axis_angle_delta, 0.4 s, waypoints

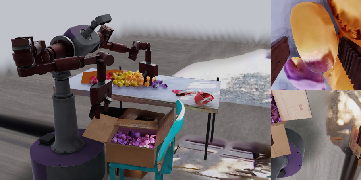R 381 -410 122, -1 -3 -100, -1 -100 3, 92. L 376 399 27, 0 0 -100, -89 46 0, 51. Camera 1006 -1613 738, -32 88 -34, 94 34 0

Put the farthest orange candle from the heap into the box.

right position: -0.1 0.3 0.0; rotation: -0.24 -0.07 0.97 0.1
left position: -0.1 -0.1 -0.2; rotation: -0.35 0.94 -0.02 0.2; gripper: 4.5
